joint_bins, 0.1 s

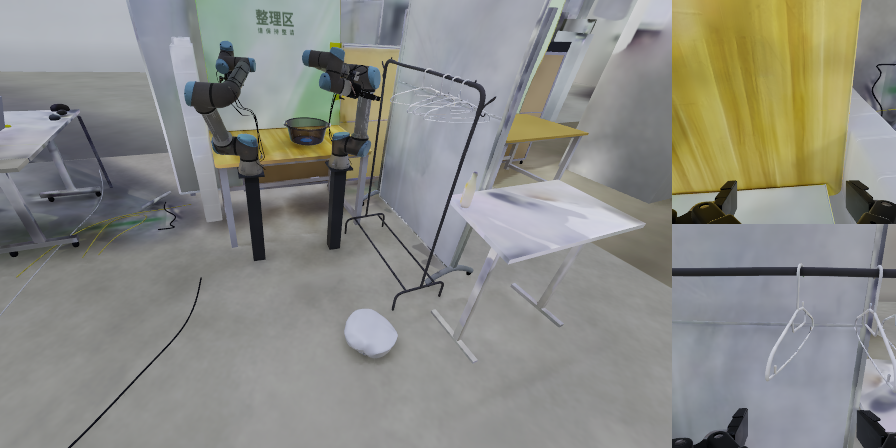R joints 222 -93 79 -4 -53 11, -340 -365 1253, 7 -96 -26, -100 -7 1, 88. L joints 71 -126 111 -102 -83 -17, 375 355 1147, 47 -2 -88, 1 100 -2, 87. Camera -1921 381 1577, 78 -28 -55, -30 -95 6

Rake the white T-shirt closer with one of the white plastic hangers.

124 119 141 131 133 124 139 128 128 128 128 128 128 253
